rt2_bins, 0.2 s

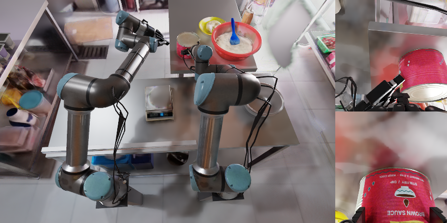R 834 -193 165, 76 11 -64, -15 99 0, 88. L 801 -36 264, 7 -77 -64, 100 9 1, 1. Camera -113 -4 1056, 48 -1 -88, -5 -100 -2

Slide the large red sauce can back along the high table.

0 137 129 128 128 128 124 0 126 131 132 128 128 128 254
